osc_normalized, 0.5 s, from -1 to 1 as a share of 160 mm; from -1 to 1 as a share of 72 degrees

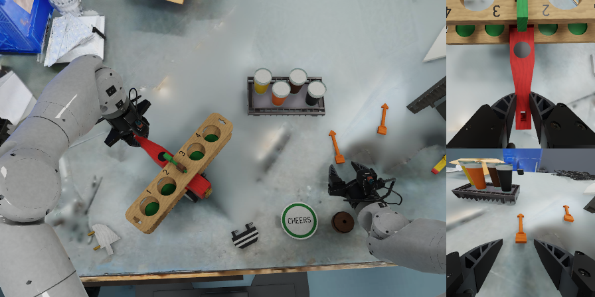R 402 -349 35, 83 9 -55, 11 -99 0, 59. L 489 209 105, -17 -19 -97, -76 65 0, 24. Camera 120 6 1026, 34 -2 -94, -5 -100 0

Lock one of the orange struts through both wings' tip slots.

[-0.008, -0.023, -0.003, 0.001, 0.001, -0.004, -0.33, 0.000, 0.000, 0.000, 0.000, 0.000, 0.000, 1.00]
